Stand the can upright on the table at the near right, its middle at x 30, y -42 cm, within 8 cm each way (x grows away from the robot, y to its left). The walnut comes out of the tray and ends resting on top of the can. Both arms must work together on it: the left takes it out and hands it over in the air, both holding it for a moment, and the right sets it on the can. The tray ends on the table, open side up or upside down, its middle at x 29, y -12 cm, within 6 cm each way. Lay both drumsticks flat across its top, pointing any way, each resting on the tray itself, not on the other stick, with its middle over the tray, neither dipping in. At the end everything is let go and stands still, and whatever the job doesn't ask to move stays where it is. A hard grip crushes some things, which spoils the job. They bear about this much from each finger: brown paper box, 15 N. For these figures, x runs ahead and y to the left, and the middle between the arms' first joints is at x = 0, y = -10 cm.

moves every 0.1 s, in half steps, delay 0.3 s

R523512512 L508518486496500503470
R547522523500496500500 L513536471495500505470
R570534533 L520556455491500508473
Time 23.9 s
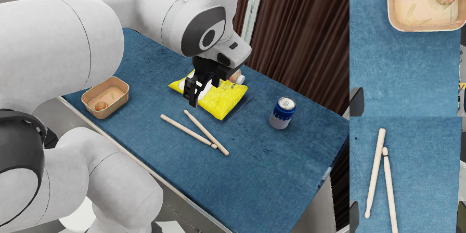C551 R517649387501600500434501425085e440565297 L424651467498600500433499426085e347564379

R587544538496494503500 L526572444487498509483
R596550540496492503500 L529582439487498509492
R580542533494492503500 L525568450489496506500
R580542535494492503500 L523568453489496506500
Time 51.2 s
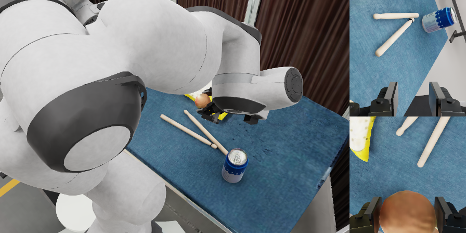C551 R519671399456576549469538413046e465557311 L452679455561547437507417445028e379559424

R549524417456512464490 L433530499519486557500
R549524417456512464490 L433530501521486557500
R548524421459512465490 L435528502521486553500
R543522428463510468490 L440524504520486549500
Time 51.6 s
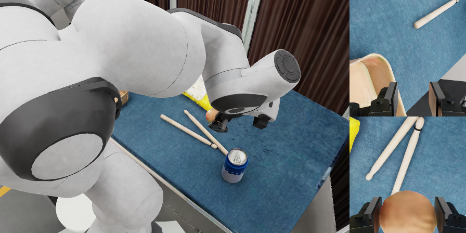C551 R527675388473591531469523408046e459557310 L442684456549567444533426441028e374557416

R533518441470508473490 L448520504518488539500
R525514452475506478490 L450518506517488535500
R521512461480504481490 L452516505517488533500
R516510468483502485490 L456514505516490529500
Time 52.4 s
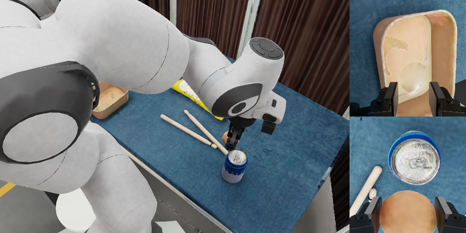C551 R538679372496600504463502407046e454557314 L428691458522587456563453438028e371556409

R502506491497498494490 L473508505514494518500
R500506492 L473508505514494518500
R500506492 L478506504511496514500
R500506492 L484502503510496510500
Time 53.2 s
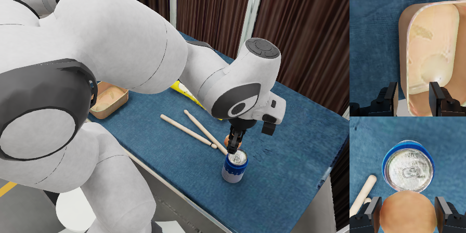C551 R539680370499600501463500407046e453557315 L424693459512591460570464439028e371556408

L492498502509498502500
L494498499506498501500
L496498499
hold
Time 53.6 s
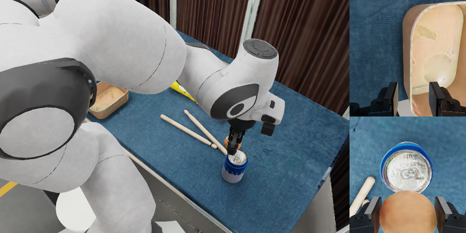C551 R539680370500600500464500407046e453557315 L423693459511591461571465439028e371556407

hold
hold
hold
hold
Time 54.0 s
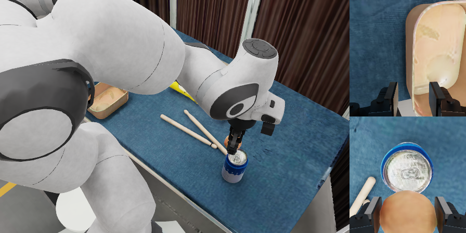C551 R539680370500600500464500407046e452557314 L422693459511593464572468438028e370556405

R517512495 L502520491
R537526489 L505540483
R540542488 L506566470
R538558488 L513586461
R529554494 L515574464
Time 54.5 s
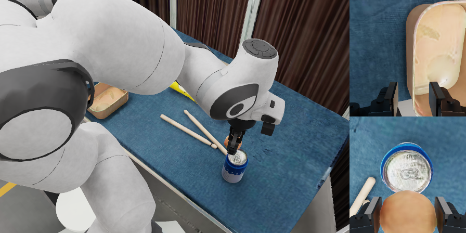C551 R540680369501600500463501407046e453557315 L422693459511593465572468438028e370556405

R520548498499496504490 L519566470494502499500
R516538499499494504490 L518556476
R514532499498494502490 L519546484
R514528499500494502490 L518538486
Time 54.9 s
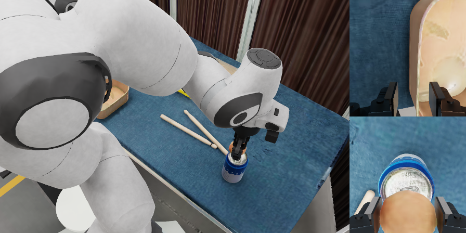C551 R543685368501600501461501408046e458557318 L421702455510593465573470439028e374556409

R514524499 L516532487
R512518500 L516530489
R510514498 L515522491
R510512500 L513518493
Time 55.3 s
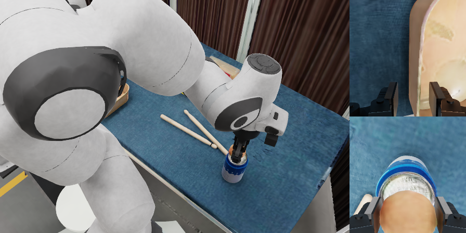C551 R544688368501600500462500408046e461556320 L422707453509593465573470439028e377557414

R510510500 L513514493
R510510500 L513510495
R508510500500496502527 L513510495497502496479
R507508503500498502527 L513510495499502496479
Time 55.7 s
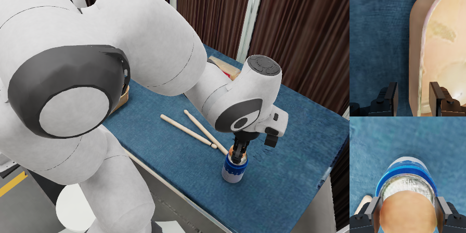C551 R544689368501600500462500408046e462556321 L422710452509593464573469439028e379557416

R505504505500498502527 L511508496499502496482
R505500505500500502520 L508506498498502498492
R503498506500500502512 L504504501
R499498504 L503500506
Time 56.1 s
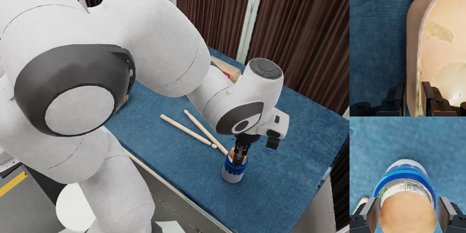C551 R545691367501600500464500407056e464556321 L423710451510593464572469439011e379557416

R496498503 L504498507
R494498501 L501498506
R494498501
R496498499
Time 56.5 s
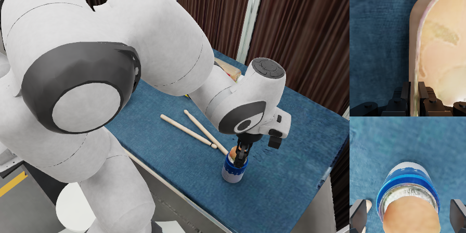C551 R546691368500600500464500407072e465556322 L424711451510593464572468438007e380558418

R496498499
R496498499 L499498496
L499498496
R498470500 L499472496
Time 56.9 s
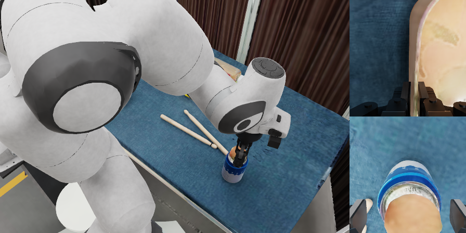C551 R545691368500600500464500407072e465556322 L424711452510593464572468439007e381558418

R500442500 L500448498
R482414522500504498500 L500424498
R464396544501506496500 L496406501
R443420562501510496500 L494422501
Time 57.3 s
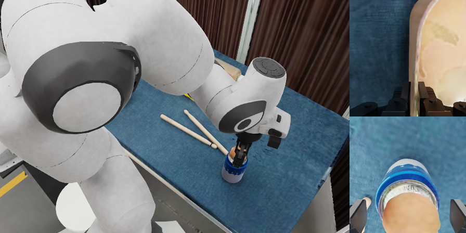C551 R545690368499600500464499407072e464556321 L424711451510592463572467438007e380558417

R429450573501514496500 L488444500504496501500
R424480572499516496500 L484470499504496501500
R441498550499514496500 L479486496503496504500
R444514546497516496462 L476494494501496504500
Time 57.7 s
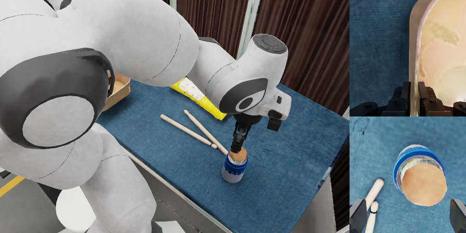C551 R541678374498600500463500407072e457557317 L426701452511592462570466438007e375556410

R444522546497518496462 L478496494501496506500
R439528555499520496465 L481494496
R452526546499516496474 L487494496
R456538547499516494483 L495494497
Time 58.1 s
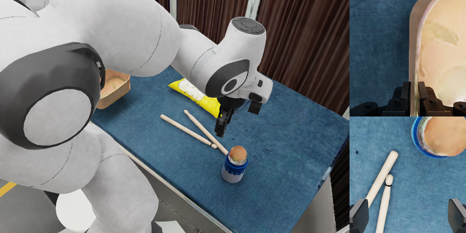C551 R532677384498600500459499409064e454557316 L426699452511592462571466438007e373556407

R459550549499516494492 L500496498
R454562556501518496500
R462556546501514496500
R463560548499516496500
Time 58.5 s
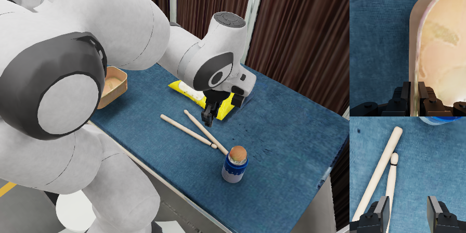C551 R524679392498600500454499411034e454557318 L424699451511592463572467439007e371556405

R464558546499516496500
R465556548501516496500
R466552545502514498500
R476542535502512498500
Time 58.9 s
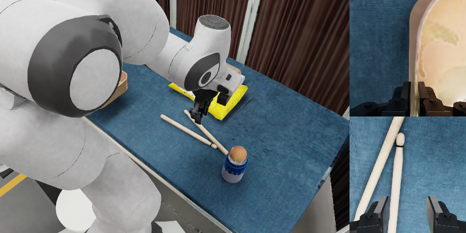C551 R518686399498600500450499413034e458556323 L424698451510593464572468439007e371556404

R481534530502512498500
R487528529502510498500
R487524529502510498500
R489522527501508496500
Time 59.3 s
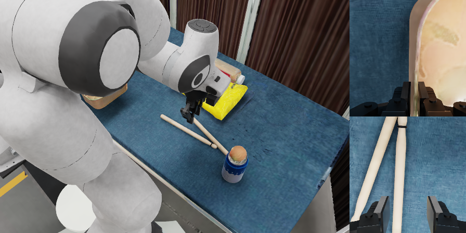C551 R513692404499600499447499415034e462556328 L424698451510593464572468439007e371556404

R489522525501508496500
R490520522501508496500
R492520522501508496500
R494520520501508496500
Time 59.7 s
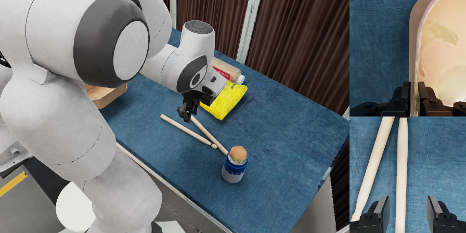C551 R511695406498600499445498417034e464556332 L424698451510593464572468439007e371556404

R495516517501506496500 L503500504
R498512513501504496500 L503498504
R500510510501504496500 L503498504
R502508510501504496500 L503500504
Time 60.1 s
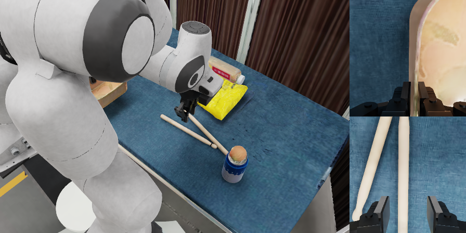C551 R509696408498600499443498418034e465556334 L424699451510592463572468439007e371556405

R502508510501504496500
R502508508501504496500
R503506506
R503506504
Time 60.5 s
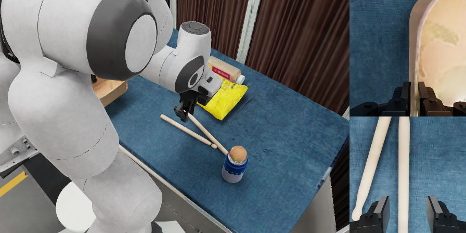C551 R509697409498600499443498418034e466557335 L424698451510592463572468439007e371556405

R504502499
R504500499
R504498497
R504498497
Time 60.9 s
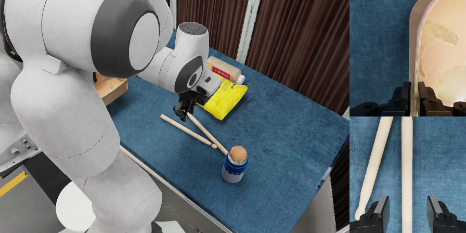C551 R509698410499600500442500419034e467557335 L424699451510592463572468439007e371556405

R504498497
hold
hold
hold
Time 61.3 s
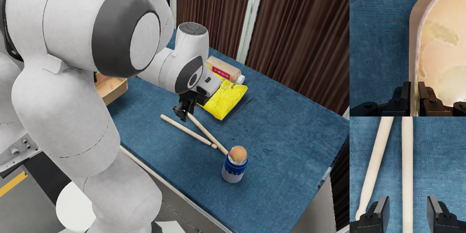C551 R509698410500600500441500419034e467557336 L424699451510592463572468439007e371556405

hold
R500522500
R500544500
R500574500
R497598496
R495588495
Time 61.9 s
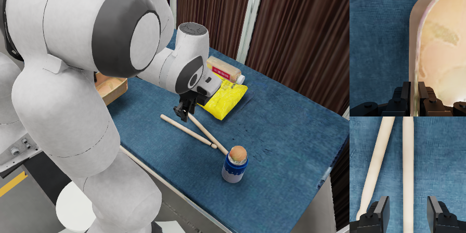C551 R509698410500600500442500419034e468557337 L424699451510592463572468439007e371556405

R493582497
R496572499
R500554500
R502542502
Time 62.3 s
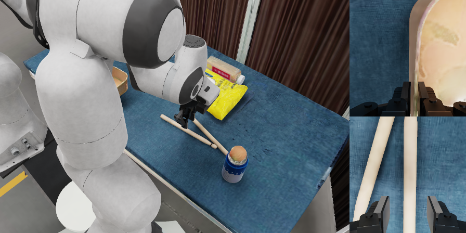C551 R509709410501600500443500418034e475559344 L424699451510592463572468439007e371556405

R505532503
R505528503
R503520504
R503514504
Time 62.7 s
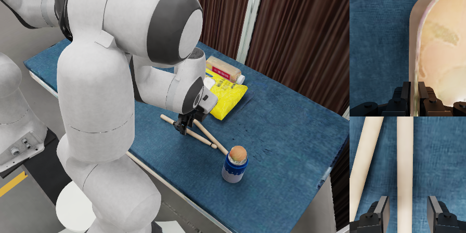C551 R508716409500600500443500418034e481562349 L424699451510592463572468439007e371556405

R501510504
R501506504
R500506502500502498466
R500506500500502498466
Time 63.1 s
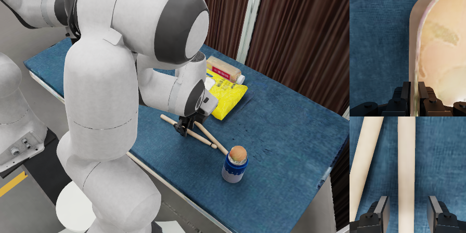C551 R509718410499600500442500418034e484563351 L424699451510593463572468439007e371556405

R500506500500502500469
R500504500500500500478
R500504500500500500486
R500504500500500500486
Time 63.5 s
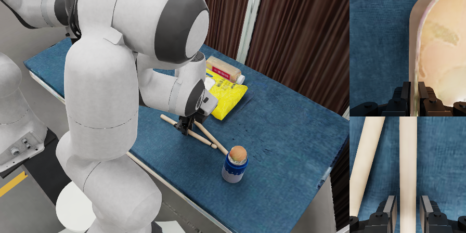C551 R509719410500600500442500419018e484563352 L424699451510593463572468439007e371556405

R500504500500500500486
hold
hold
hold
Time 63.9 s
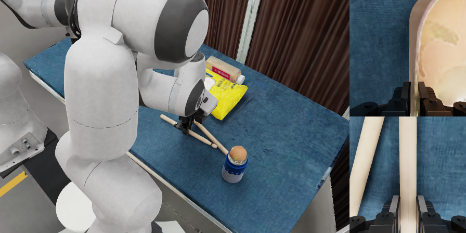C551 R509719410500600500442500419014e484563352 L424699451510593463572468439007e371556405

hold
R500480498
R500458498
R502428498
R507400493
R510388488
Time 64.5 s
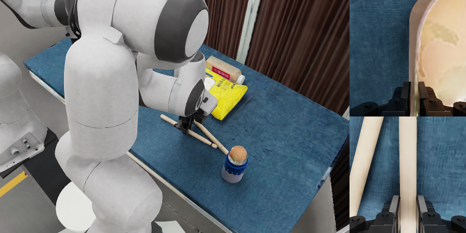C551 R509719410500600500442500419014e483563351 L424699451510592463572468439007e371556405

R531390473
R549400458
R554420453
R559440448
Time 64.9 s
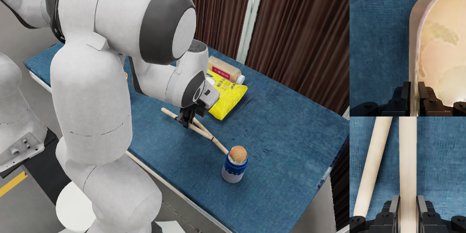C551 R510712412499600500440500420014e479561347 L424699451510592463572468439007e371556405

R557456448
R537470460 L522500486
R517478472 L541500472
R501480484 L567500456
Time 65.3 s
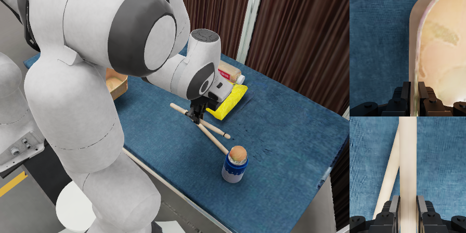C551 R519701408501600500440501420014e472558339 L424699451510592463572468439007e371556405

R494480489499496504490 L585500445
R494480489 L590500442
R494480491 L595500443500500502500
R495480493 L597502444
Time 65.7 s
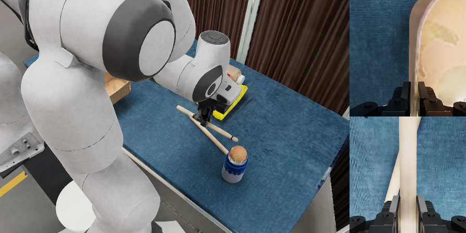C551 R523700404501600500440501420014e472557337 L428698448511592463571467438007e372556405

R497484494 L597502444
R497490494 L595516445
R497498494 L595528445
R497504494 L586534451
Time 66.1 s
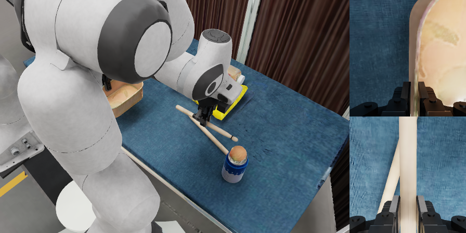C551 R523698404500600500441500419014e471557336 L440698440511593464570467437007e374556405

R497506494 L568550460
R497506496 L553564471
R500504500 L535560481
L526550487
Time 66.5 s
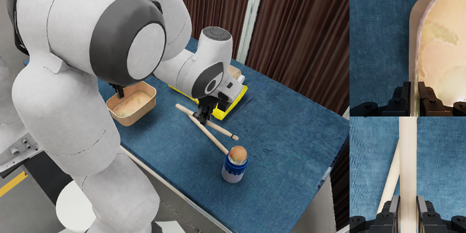C551 R523697403500600500442500419014e469557335 L451701433511593465570467436007e380557408

L520538490
R503502504 L521528492
R503502504 L520516490
R503502504 L520510490
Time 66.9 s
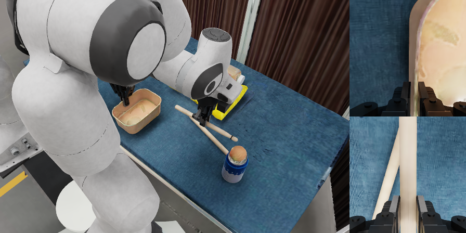C551 R522697403499600499442499419014e469557335 L454708432510593464572468438007e388559414

L518504490
L518502490
L518500488500502498521
L516500489500502498521
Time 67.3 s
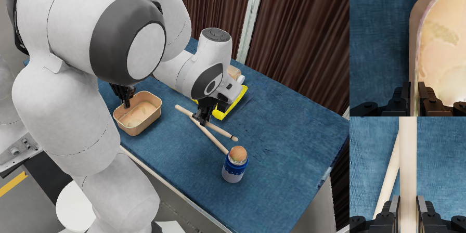C551 R522697403499600500442499419014e469557335 L455711432510593464572468438007e391560417

L515502491500502500518
L509502494500502500509
L506502497
hold
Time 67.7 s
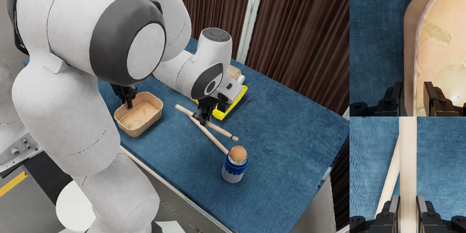C551 R523697403500600500442500419014e469557335 L456711431510593464571468438019e391560417

hold
hold
hold
hold
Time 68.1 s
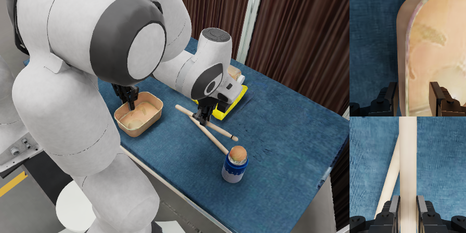C551 R523697403500600500442500419014e470557335 L457711430510593464571467437028e392560417

hold
L496474511
L492448522
L481428540500500500540
L470412555498500500540
L458406565498498500540
L461426550498498502540
L453434552498500502536
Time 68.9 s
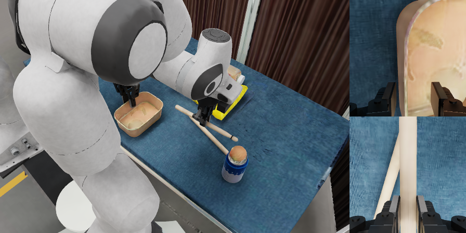C551 R522698403500600500442500419014e470557335 L458707433511593464570468437036e390559416

L449442553497500505527
L443442562497500505517
L451452552497500505508
L450450557
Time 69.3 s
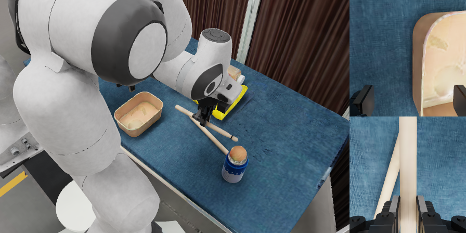C551 R522698403500600500442500419014e470557335 L454698442512593465571467437072e382557412

L452450554
L451452552
L453454550
L458462537
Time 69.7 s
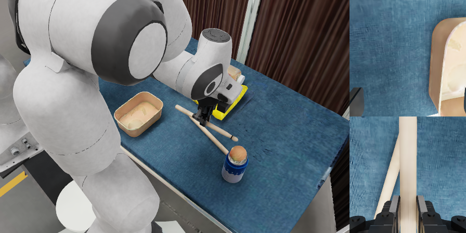C551 R523698403500600500442500419014e470557335 L449693451511593465572468438085e378557410

L463466528496506501500
L465470521496506501500
L467472519496506501500
L467474517
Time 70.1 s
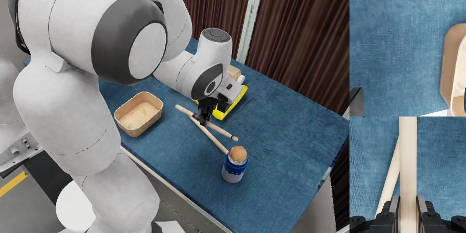C551 R523698403500600500442500419014e470557335 L446688458511593465572468439085e376556410

L468474514
L468474514
L470474514
L470476512
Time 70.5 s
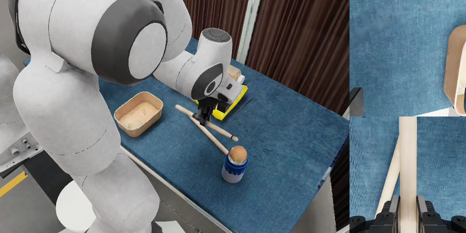C551 R523698403500600500442500419014e470557335 L444686461512593465572467439085e376556410

L471478508
L474482503
L475484499
L475484497
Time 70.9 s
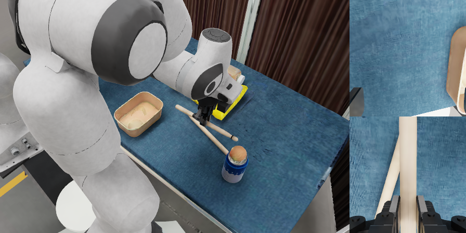C551 R523698403500600500441500419014e470557335 L443685464512593465572467439085e375556410

L475484497
L475484497
L480486500
L486490501
L494494499
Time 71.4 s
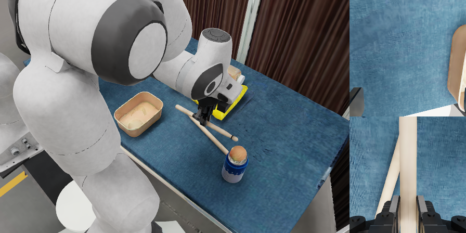C551 R523698403500600500441500419014e470557335 L442684464511593464571467438085e375556410

hold
L502504498
L502506498
L502506498
